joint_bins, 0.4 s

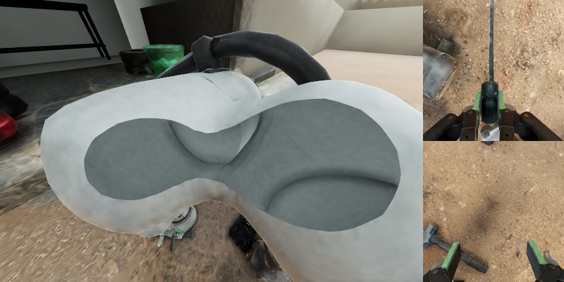R joints -9 -58 -30 -150 -12 121 -27, 302 -493 403, 46 0 -89, 1 -100 0, 91. L joints -10 13 -28 -123 9 133 -67, 446 -77 153, -1 2 -100, 43 -90 -2, 25. Camera 151 81 714, 0 73 -69, 100 0 0

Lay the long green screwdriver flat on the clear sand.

128 128 128 128 128 128 128 254 112 147 124 142 142 129 130 1
